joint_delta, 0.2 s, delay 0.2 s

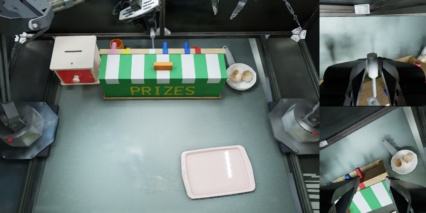R joints -48 9 -15 0 94 69, 299 -193 242, 1 1 -100, -45 -89 -1, 45. L joints 47 30 -17 -22 60 -35, 350 39 120, -1 -44 -90, -1 -90 44, 15. Camera -289 26 770, 44 -1 -90, -2 -100 1

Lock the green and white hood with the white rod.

R500500500500500500499 L493495507500508518485
